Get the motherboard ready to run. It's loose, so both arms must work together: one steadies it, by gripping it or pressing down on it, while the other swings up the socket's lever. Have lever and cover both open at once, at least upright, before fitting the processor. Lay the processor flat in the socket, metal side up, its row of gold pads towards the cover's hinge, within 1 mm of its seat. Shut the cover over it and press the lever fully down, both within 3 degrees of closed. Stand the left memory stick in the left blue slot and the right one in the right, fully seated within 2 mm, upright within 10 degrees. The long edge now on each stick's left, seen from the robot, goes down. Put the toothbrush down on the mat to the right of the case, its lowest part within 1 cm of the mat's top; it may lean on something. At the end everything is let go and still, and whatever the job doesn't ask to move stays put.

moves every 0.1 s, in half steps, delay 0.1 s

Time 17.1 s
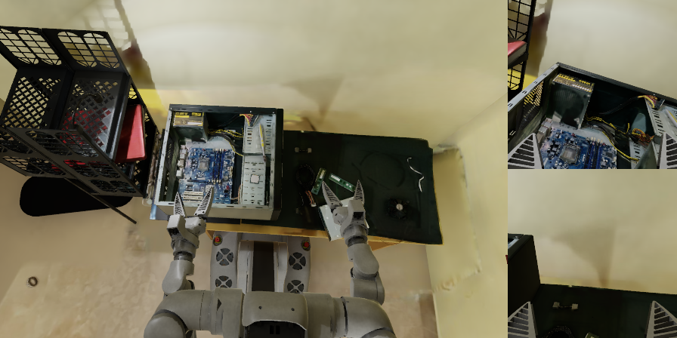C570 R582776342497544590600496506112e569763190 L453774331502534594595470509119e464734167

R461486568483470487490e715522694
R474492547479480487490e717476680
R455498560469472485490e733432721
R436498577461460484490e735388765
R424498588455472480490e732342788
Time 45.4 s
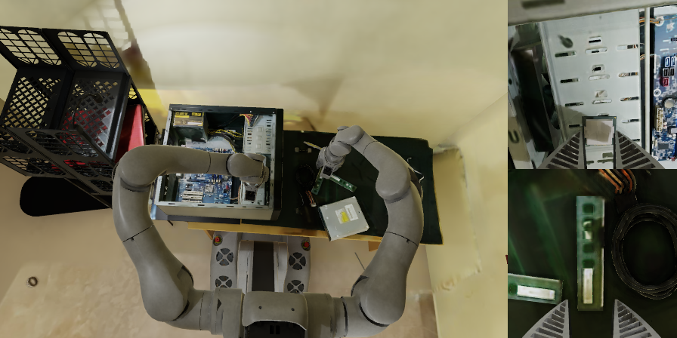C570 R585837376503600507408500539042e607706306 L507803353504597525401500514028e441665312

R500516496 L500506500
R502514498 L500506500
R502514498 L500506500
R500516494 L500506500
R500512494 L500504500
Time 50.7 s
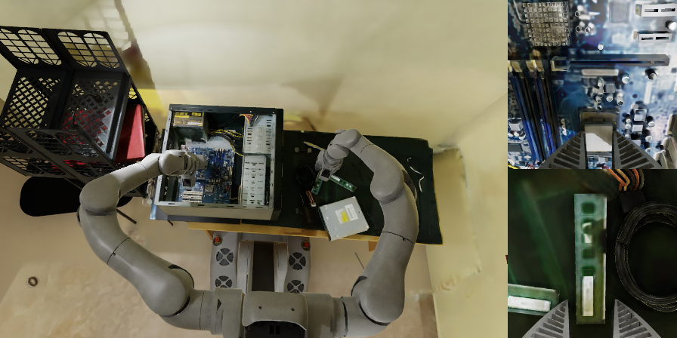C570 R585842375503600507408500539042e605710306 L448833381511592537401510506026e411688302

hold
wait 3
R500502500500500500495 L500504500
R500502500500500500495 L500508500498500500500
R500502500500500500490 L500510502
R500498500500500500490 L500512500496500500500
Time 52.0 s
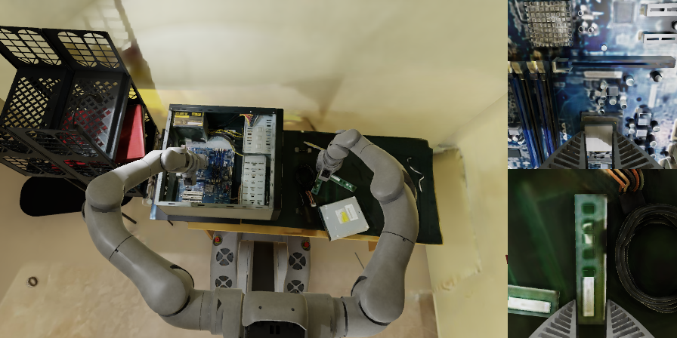C570 R585842375503600507408500539027e605710306 L449835381511593534401510506026e414689304

L496502498498500502500
L496502496
L496502498496500502500
L496502496
L496502498
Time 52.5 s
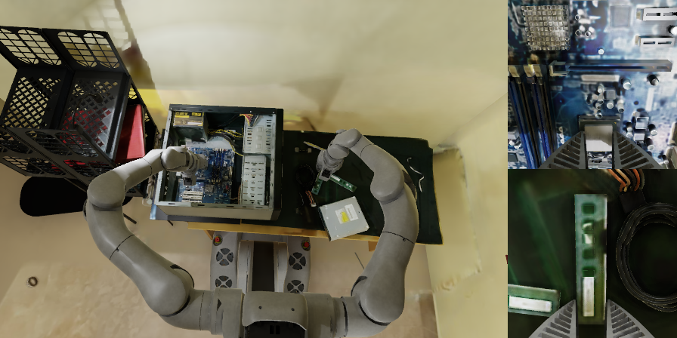C570 R585842375503600506408500540027e605710306 L448835380510594532401509506026e415689305

L496502498496500504500
L496504498494500506500
L498504498494500506500
L500504498496500506500
L500504498496500506500
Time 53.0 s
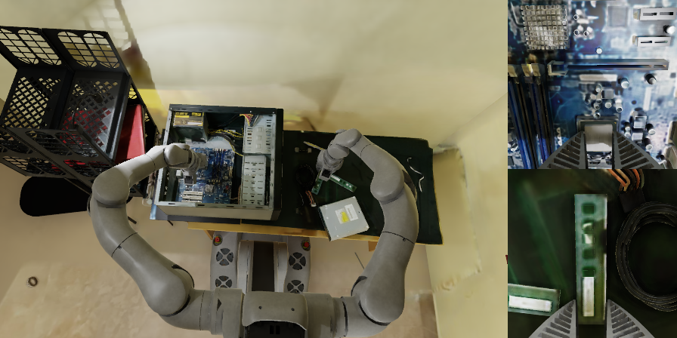C570 R585842375503600507408500539027e605710306 L447836380507595529400505505026e417689307

L500504498494500506500
L498502498
hold
hold
hold
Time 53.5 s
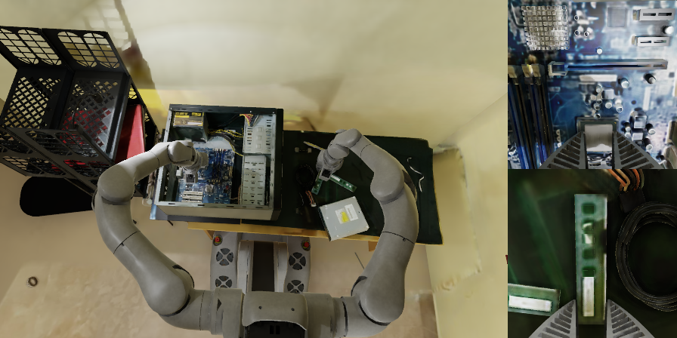C570 R585842375503600507408500539028e605710306 L447836380504596527400502505026e420689309

hold
hold
hold
L500502498
hold
L502502500
hold
L504502500
L504502498
L504502498
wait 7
L504502500
L504502500
L504502498
L504502498
L506502498
L506502498
L506502498
L506502498
L506502498
L506502498
L506502498
L506502498
L506502498
L504502498
L506502498
L506500498
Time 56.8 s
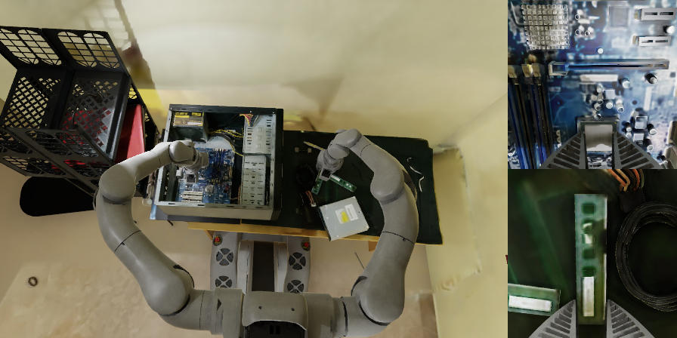C570 R585842375503600507408500539028e605710306 L448836380503596527400502505026e421689309

L504500498
hold
L504500498
L504500498
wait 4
R500488500 L500498500500500498514
R500478500 L498498500500500498508
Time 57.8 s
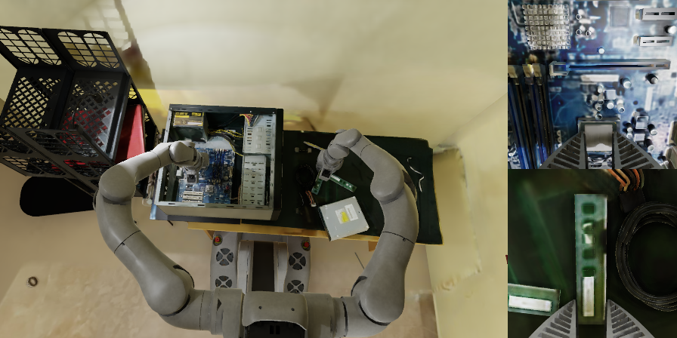C570 R585842375502600507408500539028e605710306 L448836380503596527400502505027e421689309

R500500500 L500500500
R500500500 L500500500
hold
L498498500
R504498502 L498496500
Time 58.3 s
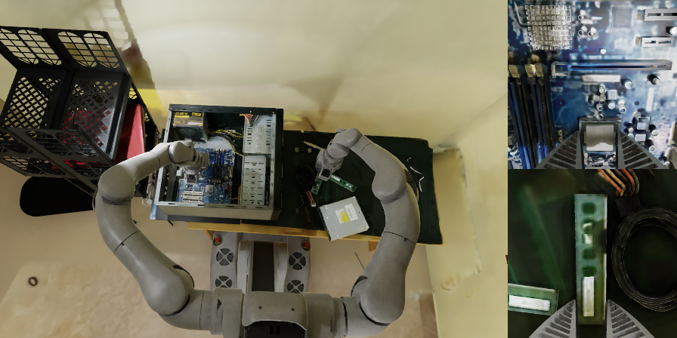C570 R584840375502600506408500539028e606708306 L449836380504596527400503505033e420689309

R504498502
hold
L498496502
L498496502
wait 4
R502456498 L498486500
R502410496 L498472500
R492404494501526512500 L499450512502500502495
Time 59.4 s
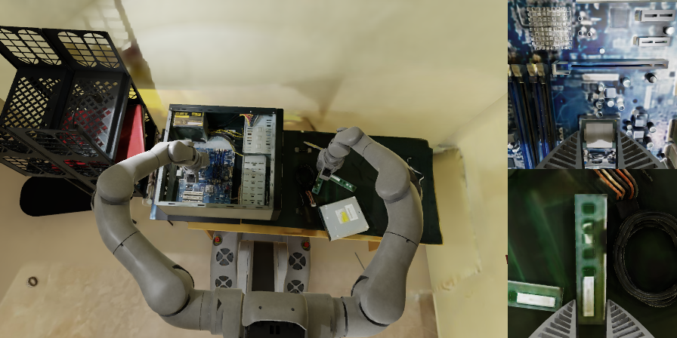C570 R585835374503600506408500539028e608705305 L449834380504596527400503505033e420687309

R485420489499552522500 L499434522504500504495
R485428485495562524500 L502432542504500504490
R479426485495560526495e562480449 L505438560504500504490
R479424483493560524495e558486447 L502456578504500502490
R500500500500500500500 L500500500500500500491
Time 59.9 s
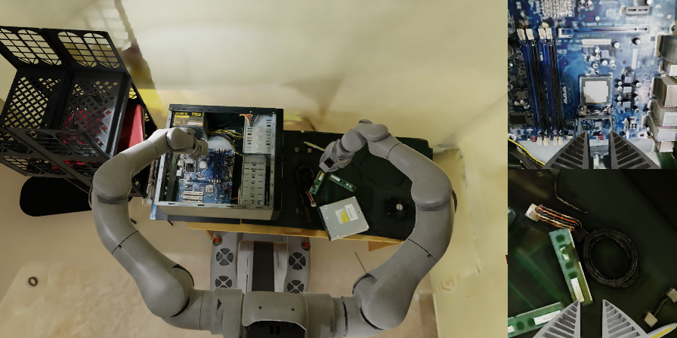C570 R580815369486599504437488576017e620694297 L448820389501596529400500505017e421681308

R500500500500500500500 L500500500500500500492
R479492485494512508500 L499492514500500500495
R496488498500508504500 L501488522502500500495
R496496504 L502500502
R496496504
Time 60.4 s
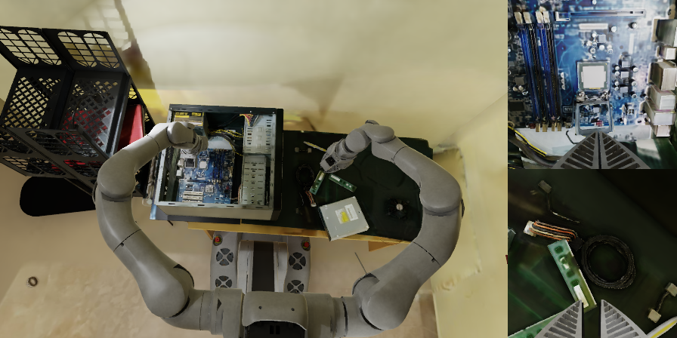C570 R580814368484599503442488580015e623694294 L448819391501596529400499506000e424680310

R496498504
R496498504
R498498504
R498498502
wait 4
R508524506501474488516 L505494528
R515550511503446478516 L508490554502498498500
R506564504499440478520 L508524536
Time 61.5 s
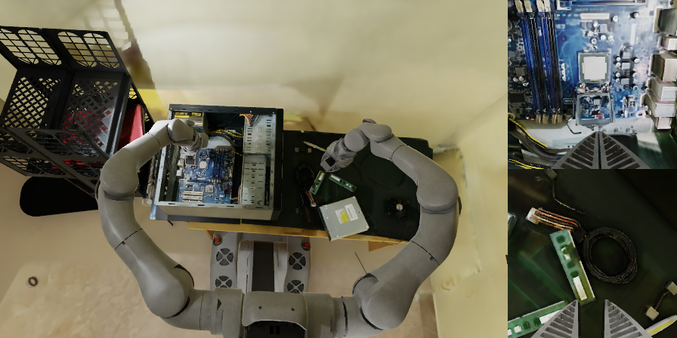C570 R582816370489599504432490572026e621695296 L449817396502595530400500505000e425681311

R504568498495446480513 L502560508
R500572494496470490500 L499540478
R494574490498490498496 L498506456
R498548490 L498492448
R500520492e498524498 L498492450
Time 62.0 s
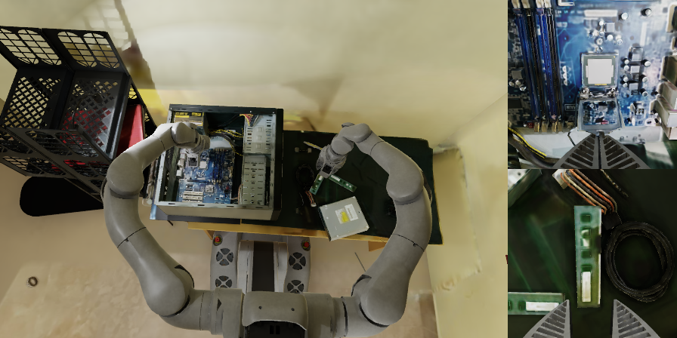C570 R583831371499600502413498549039e611704303 L450824393502595530400501505000e426684312

R502506496e500516498 L500502452
R508508490 L502510454
R504506492 L502520458e469516481
R504506494 L500528460e473522485
R504506494 L498540462
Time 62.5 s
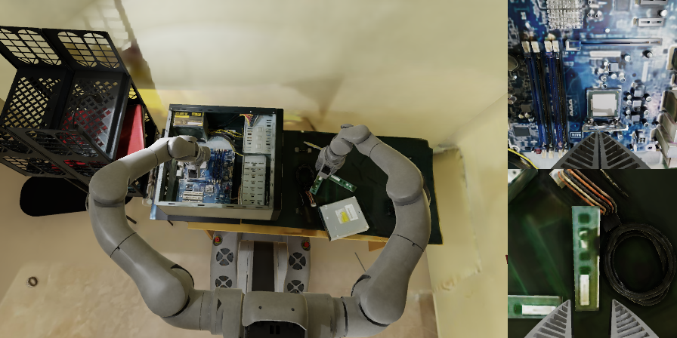C570 R582832371499600502413498549037e611706303 L451826382502595531400501505000e417684306

R504502496 L499544468
L499538478
L499532484
L500520490
L498512494
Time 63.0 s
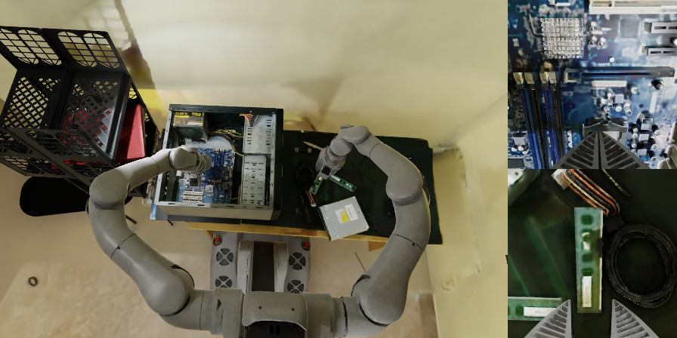C570 R583833371499600502413499549037e611706303 L451834377502595530400501504000e416688306

L498510498
L496510498
L496506496
L498504496
L498504498
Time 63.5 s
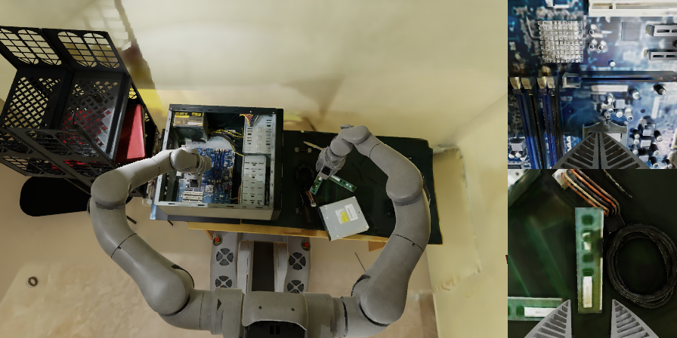C570 R583833371499600502413499549037e611707303 L451835377502595530400501504000e416689306

L498504496
L498502496
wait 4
R500514500 L501474516
R500528498498502500500 L501448532
R498536496 L502432544
R494530496 L506440554
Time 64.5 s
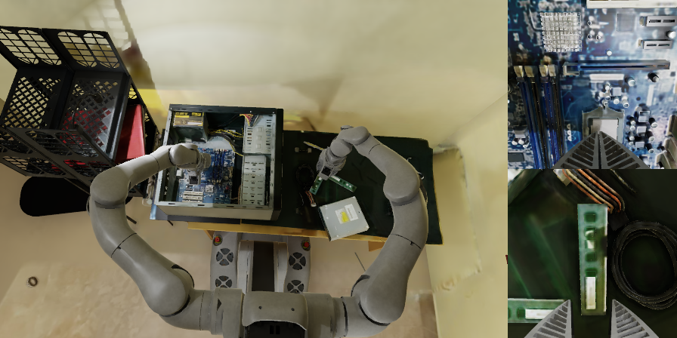C570 R584836370500600501413500550037e610709303 L450830380502595530400500505000e418687307

R492524500 L513452563
R494522502 L519458565
R492514502 L523474567
R490508502 L529488569
R490506502 L533500565
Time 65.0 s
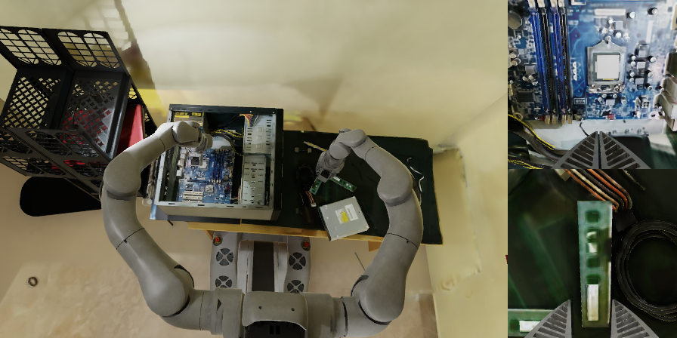C570 R584841370500600500413500550037e608712304 L453820396501595531400500504000e427684312

R490504502 L524502539
R492504504 L514530507
R492506506 L508556494
R492504504 L503524472
R490500502 L500484452e439484475
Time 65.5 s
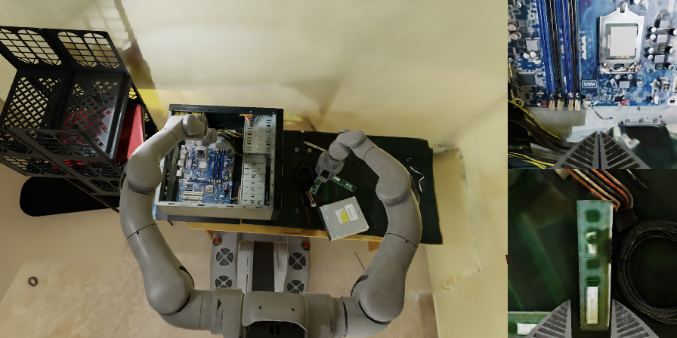C570 R584842370500600500413500550037e608713304 L456825402501595530400500505000e435688316

R490500504 L501468444e426476465
R492498504 L497476440
R492498504 L497492438
R494500502 L499502438
R498500504 L499518442
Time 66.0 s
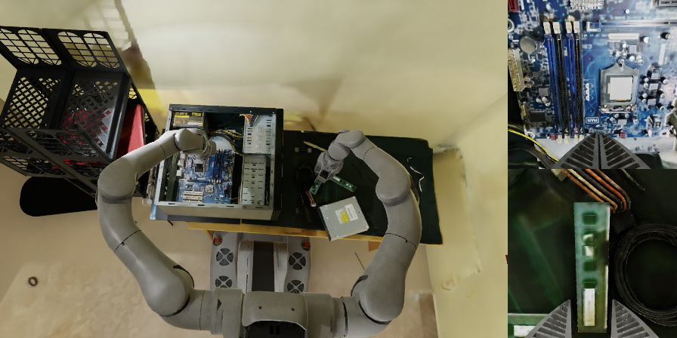C570 R583842370500600500413499550037e608714304 L456823386501595530400500505000e421685309

L502526452
L501520470
L501524476
L499528482e490524496
L501530480e492526496
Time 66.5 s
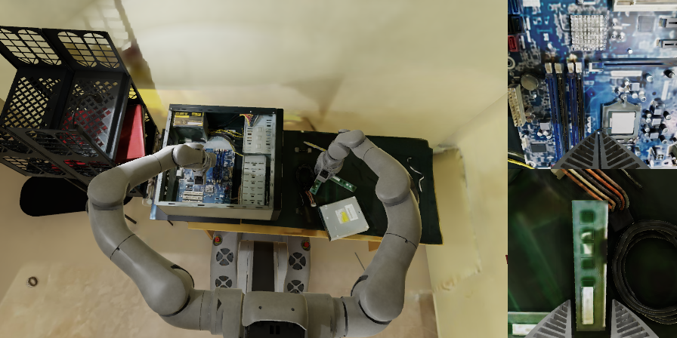C570 R583842370499600501413499550037e608714304 L456828377502595531400500505000e415687305

L501526482
L501520488
L502516494
L504516494
L504514494
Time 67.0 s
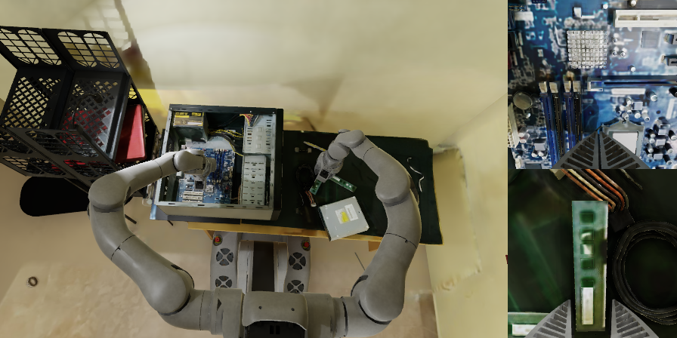C570 R583842370499600501413499550037e607714304 L456833375502595530400500505000e414691305

L502510496
L502508498
L502508500
L500510500
L500510498
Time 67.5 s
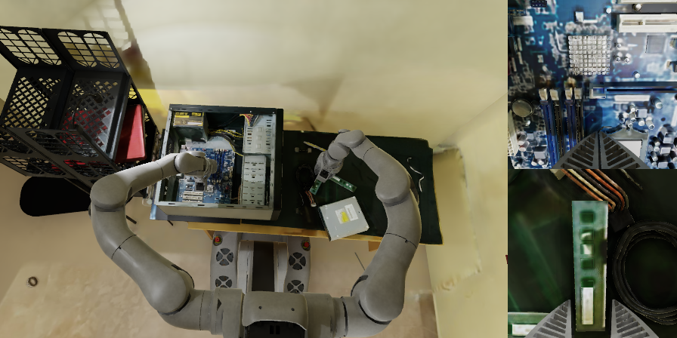C570 R583842370499600501413499550037e607714304 L456835374502595530400500505000e414692305

L500506498
hold
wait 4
R500500500500500500495 L500472492
R500500500500500500495 L499444484
R500500500500500500490 L509422482498500496506
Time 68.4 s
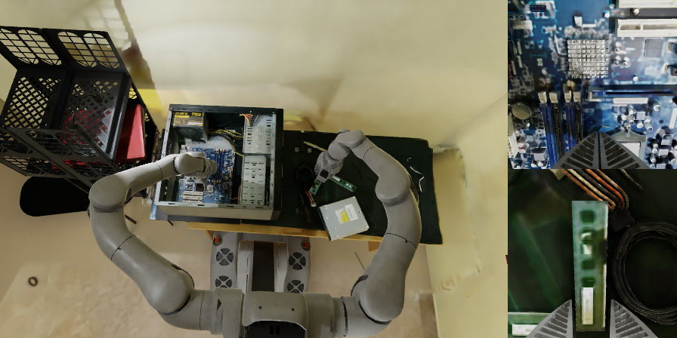C570 R583842370499600501413499550033e607714304 L456833372501595530400500505000e413691304

R500500500500500500490 L517416481498500494506
R500500500500500500490 L537404486501502486511
R500500500500500500490 L556396489501500478510
R500500500500500500495 L562392489499500476514
R500500500500500500495 L562392491499500476510e468482455
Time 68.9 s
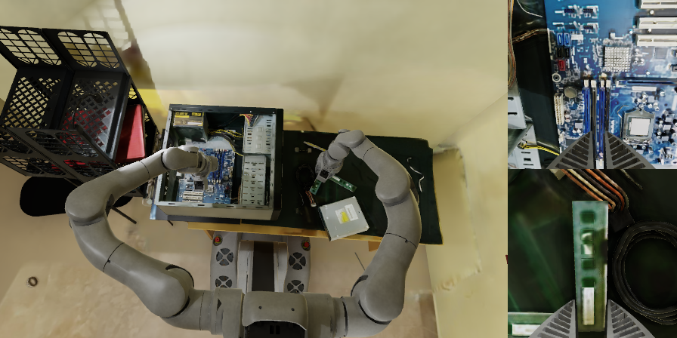C570 R583842370499600501413499550028e607714304 L464812368512595529401511504011e405682295

R500500500500500500495 L566396489501500476514e472488461
R500500500500500500505 L563416475497500478510
L575416480499502478509
L581418486501502478505
L591430484499500476500
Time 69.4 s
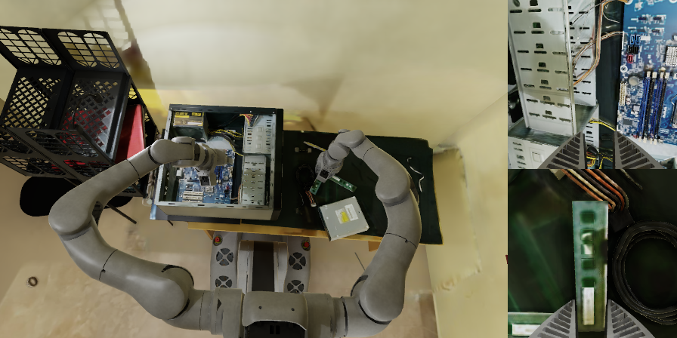C570 R583842370499600501413499550029e607714304 L482789364532591528405532504028e401678288

L599436483499500476500
L605442481499500478500
L607446481499502478500e507506512
L609448479499502476500e507512516
L607464467495500476500
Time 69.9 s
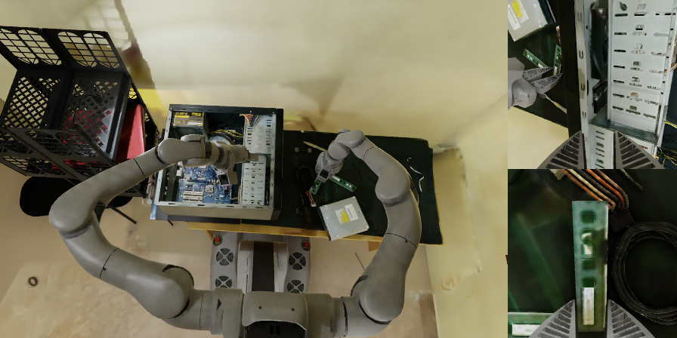C570 R583842370499600501413499550029e607714304 L508773361550582527414551504029e401676288

L563478479497500486500
L522492491
L506498496
L504496496
L504496496
L504496496
L502498498
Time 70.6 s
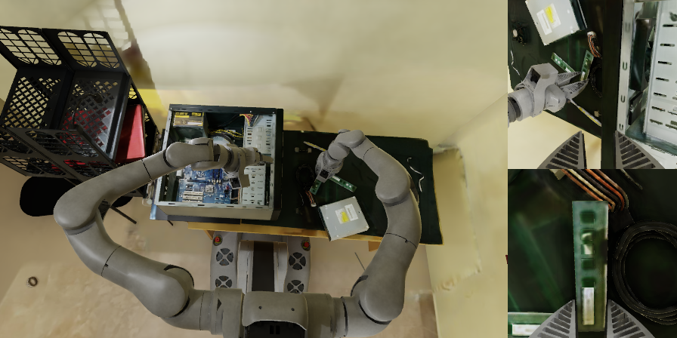C570 R583842370499600501413499550029e608713304 L518769357556578526418558503029e403677290

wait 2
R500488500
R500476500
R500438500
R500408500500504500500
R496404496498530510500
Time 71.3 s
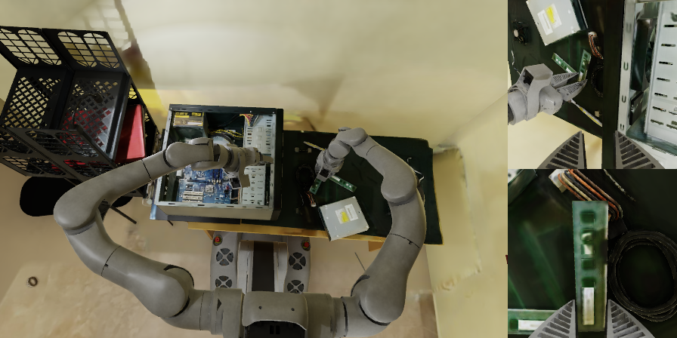C570 R581835369499600500413499549029e611709303 L518769357556578526418558503029e403677290

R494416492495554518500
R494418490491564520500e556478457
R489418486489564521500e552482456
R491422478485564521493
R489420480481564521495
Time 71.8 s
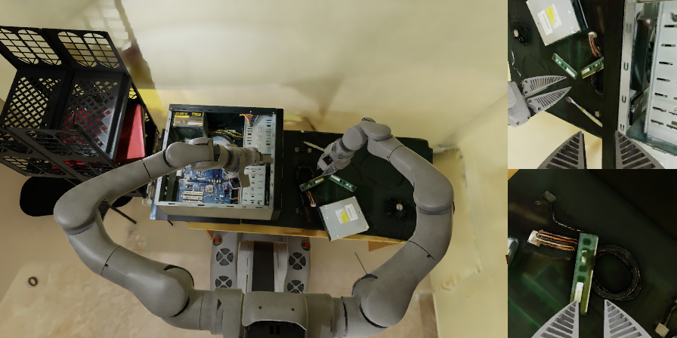C570 R577814365481598496446493584020e622700295 L518769357556578526418558503029e403677290

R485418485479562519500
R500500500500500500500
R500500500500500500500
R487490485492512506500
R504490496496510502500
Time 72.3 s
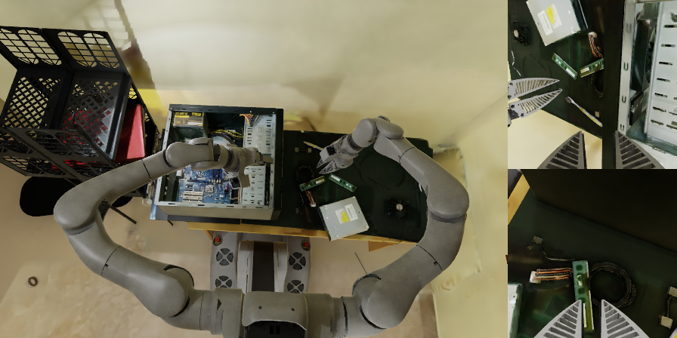C570 R574805363471595494470497595016e626697291 L518769357556578526418558503029e403677290

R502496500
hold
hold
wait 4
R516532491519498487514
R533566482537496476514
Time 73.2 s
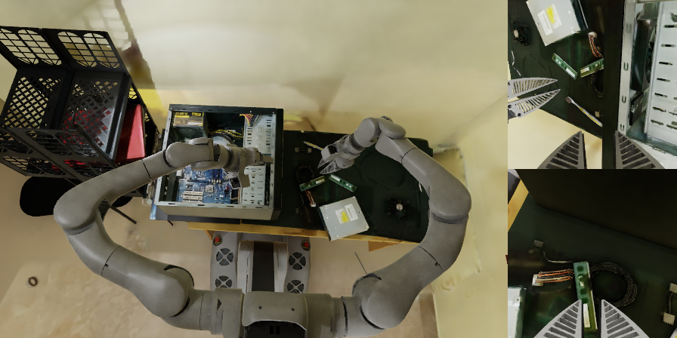C570 R575805363472596497472495596019e627697289 L518769357556578526418558503029e403677290

R535576472541494474521
R533574478543496476516
R517566487525498487505e518532467
R504556496508500496500e500536498
R498562502500500498495
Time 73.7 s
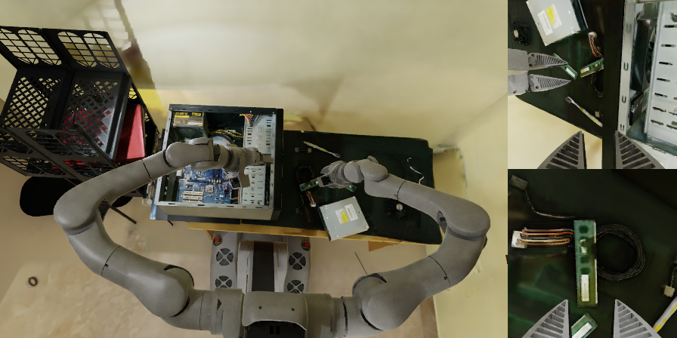C570 R582822360489596525466473590042e635699278 L518769357556578526418558503029e403677290

R496562504498498498495
R494538500
R494518494
R494506498
R494504498
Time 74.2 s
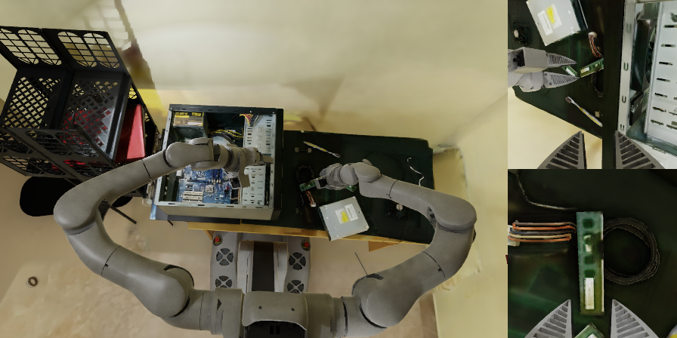C570 R582831361490596525466473590037e633703281 L518769357556578526418558503029e403677290

R494502498
R494502498
R496502498
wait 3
R496514502504500502500
R496526504
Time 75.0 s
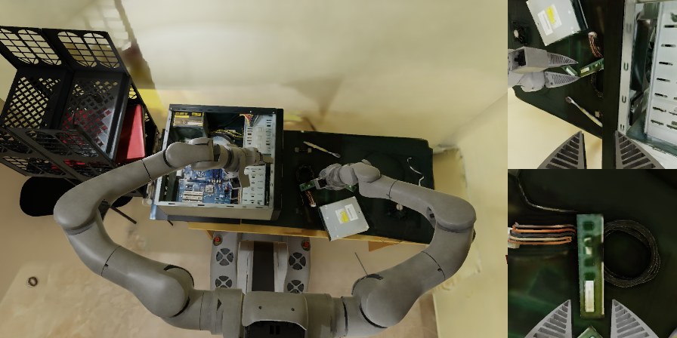C570 R581832361489596525465472590037e633704282 L519769357556578526418558503029e403677290

R500526502
R500520504502498498500
R498518504
R500518504
R502512504502500500500
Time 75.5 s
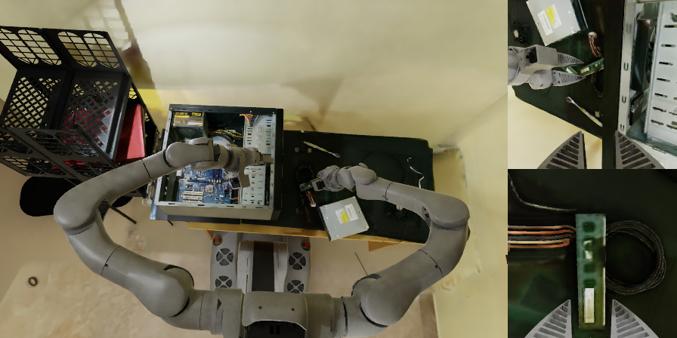C570 R581837362489596527465471589037e632706283 L519769357556578526418558503029e403677290

R500510502
R500510502
R500510502
R500508502
R500506502
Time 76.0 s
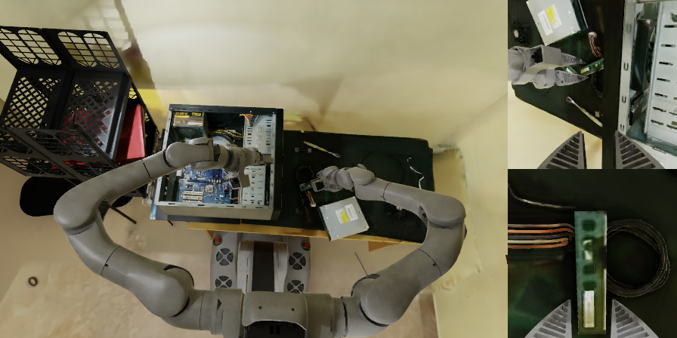C570 R580840363489595528465470589037e631708283 L519769357556578526418558503029e403677290

R500504502
R500504502
hold
hold
hold
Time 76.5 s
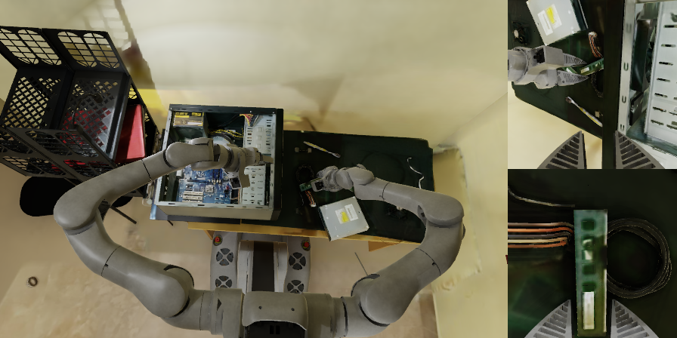C570 R580841363489595528465470589037e631708284 L519769357556578526418558503029e403677290

hold
R500500500500500500495
R500502500500500500495
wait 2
R500500500500500500495
R500500500500500500495
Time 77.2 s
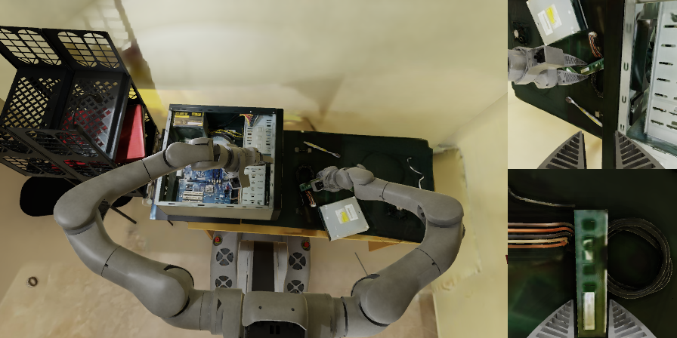C570 R580841363489595528465470589031e631708284 L519769357556578526418558503029e403677290

R500500500500500500490
R500500500500500500490
R500500500500500500490
R500500500500500500505
hold
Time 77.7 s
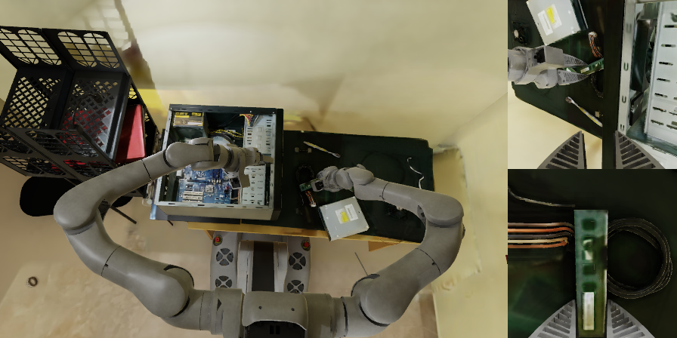C570 R580841363489595528465470589028e631708284 L519769357556578526418558503029e403677290

hold
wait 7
R500488500
R500476500
R502440502
R504410500500502500500
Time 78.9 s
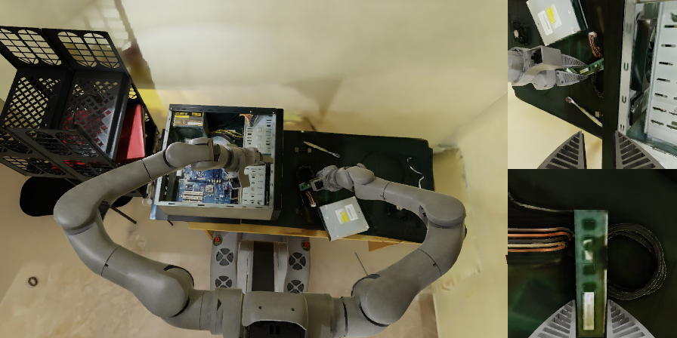C570 R579837363488595527465470589028e632707283 L519769357556578526418558503029e403677290

R498400498493524516500
R492404496484546533500
R490402500480552537500e522502459
R492404496476552535500e516502467
R493414484470552533500
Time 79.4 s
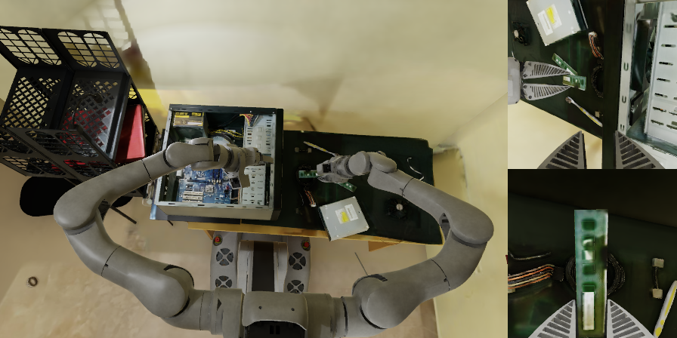C570 R574812362473594521499478598028e637701276 L519769357556578526418558503029e403677290

R491414488469550531500
R484414495469550529500
R478422491465550530500
R465436490461546528500
R455446488459544526500
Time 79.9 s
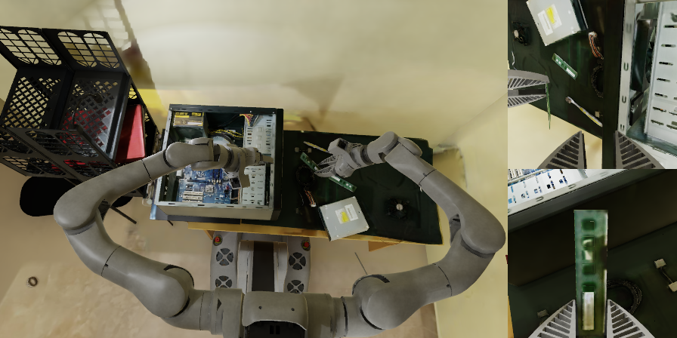C570 R567791358452587510544515589028e637699275 L519769357556578526418558503029e403677290

R441460485457544526500
R437474485455542524500e478518537
R427488481451540522500e472526543
R421506472447538522500
R415508476447534520500
